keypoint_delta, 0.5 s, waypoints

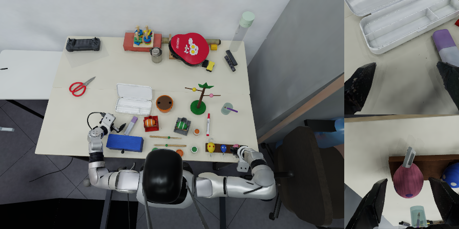R 335 968 174, 2 94 33, -100 -1 7, 57. L -298 968 334, 44 58 68, 81 7 -58, 83. Camera 1004, 0 94 35, 100 0 0

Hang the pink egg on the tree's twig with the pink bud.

R500505503443498508558499499 L500500500
